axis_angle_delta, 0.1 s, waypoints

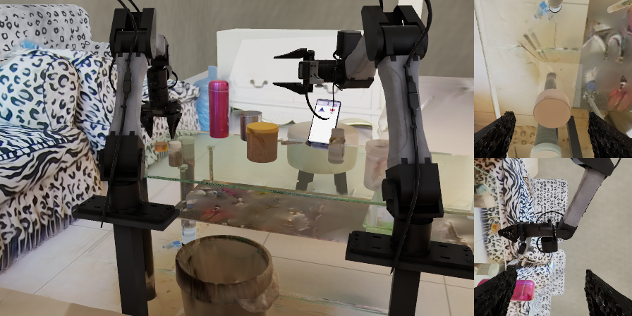R 396 50 251, -20 98 -1, 3 1 100, 65. L 421 407 47, 4 1 -100, 4 -100 -1, 69. Camera -756 -209 412, 90 29 -32, 31 -95 0

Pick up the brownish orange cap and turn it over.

right position: 0.0 0.1 0.0; rotation: -0.43 -0.90 -0.02 0.6; gripper: 6.5
left position: -0.8 0.1 -2.5; rotation: -0.24 0.97 0.00 3.0; gripper: 5.9
